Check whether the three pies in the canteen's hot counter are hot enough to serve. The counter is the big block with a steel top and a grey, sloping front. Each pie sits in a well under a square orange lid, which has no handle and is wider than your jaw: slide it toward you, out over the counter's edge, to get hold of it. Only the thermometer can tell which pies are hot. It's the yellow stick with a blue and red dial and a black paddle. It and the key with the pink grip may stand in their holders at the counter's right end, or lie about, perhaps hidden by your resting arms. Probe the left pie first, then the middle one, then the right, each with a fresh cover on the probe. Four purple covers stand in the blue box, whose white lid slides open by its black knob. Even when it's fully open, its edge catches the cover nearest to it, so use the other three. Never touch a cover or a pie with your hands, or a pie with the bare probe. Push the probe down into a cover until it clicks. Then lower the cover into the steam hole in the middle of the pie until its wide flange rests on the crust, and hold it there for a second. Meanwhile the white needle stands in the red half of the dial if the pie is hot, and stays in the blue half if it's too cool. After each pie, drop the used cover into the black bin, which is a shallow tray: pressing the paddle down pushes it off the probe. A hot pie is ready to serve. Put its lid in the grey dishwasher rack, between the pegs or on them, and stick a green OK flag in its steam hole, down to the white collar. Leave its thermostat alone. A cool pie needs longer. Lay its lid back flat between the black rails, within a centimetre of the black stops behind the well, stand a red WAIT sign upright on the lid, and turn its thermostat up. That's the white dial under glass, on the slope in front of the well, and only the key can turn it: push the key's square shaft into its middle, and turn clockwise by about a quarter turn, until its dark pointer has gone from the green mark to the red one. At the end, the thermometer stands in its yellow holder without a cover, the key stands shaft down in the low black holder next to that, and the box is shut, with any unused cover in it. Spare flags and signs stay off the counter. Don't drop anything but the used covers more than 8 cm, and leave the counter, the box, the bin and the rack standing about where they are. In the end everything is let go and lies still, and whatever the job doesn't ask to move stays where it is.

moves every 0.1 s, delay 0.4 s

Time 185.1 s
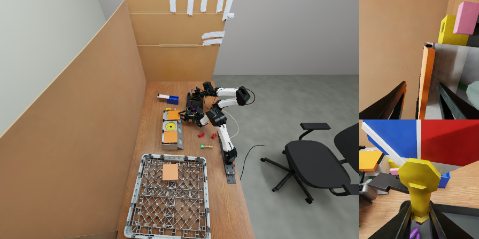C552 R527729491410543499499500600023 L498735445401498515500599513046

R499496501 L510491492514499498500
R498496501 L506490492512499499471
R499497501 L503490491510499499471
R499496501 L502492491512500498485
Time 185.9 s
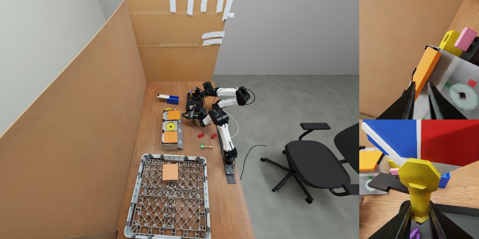C552 R527729491410543499499500600023 L504735445401497514504590544018

R499497501 L492503497518501496500
R499497501 L489502497519501496500
R499497501 L487501497520501496500
R499497501 L485502496520501496500
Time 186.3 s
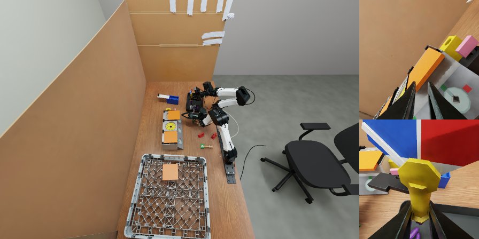C552 R527728491410543499499500600023 L504735445401497514507579561018

R499497501 L485504495518501496500
R499497501 L484505496513502497500
R499497500 L482506496509502497500
R499498500 L478507496505501498500
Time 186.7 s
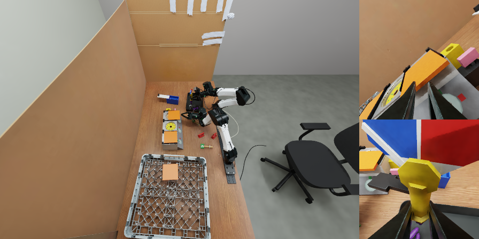C552 R527728491410543499499500600023 L502734445401497514508564576018

R499498500 L475508496502501498500
R499498500 L475508496
R499498500 L476508496499501498500
R499498500 L482508495
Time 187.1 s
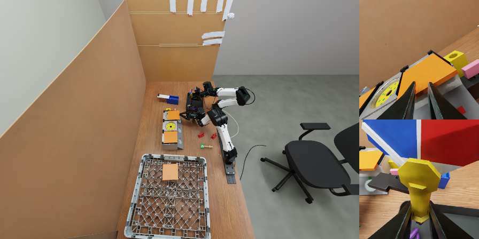C552 R527728491410543499499500600023 L498733444401496513509552585018

R499498500 L486508493499500498500
R499498500 L490509493
R499498500 L491508494497500498500
L499502494500500499500
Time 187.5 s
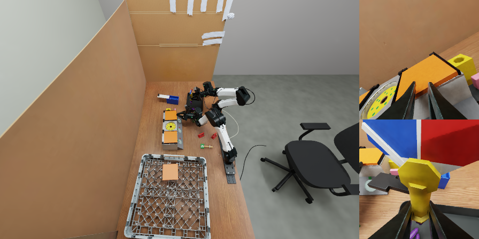C552 R527728491409543499499500600023 L492733444401496513509550586018

R499498501 L506495495504501499500
R499498501 L510496494510501498500
R499498501 L513497493514501497500
R499498501 L515496494516501497500
